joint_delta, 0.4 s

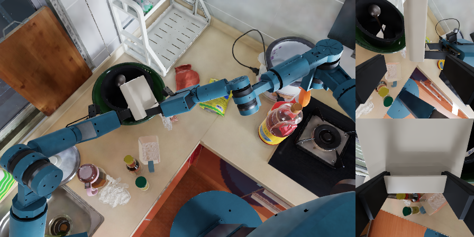R joints 164 -73 -2 100 36 -39 -85, 545 3 300, 46 70 -54, 34 -70 -62, 60. L joints -136 -82 127 -110 -55 90 -41, 546 126 389, 24 -69 -69, -45 -70 55, 71. Camera 207 139 1074, 32 -22 -92, -56 -83 0

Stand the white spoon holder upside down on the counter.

R501510485504489513298493 L500500500500500500500501
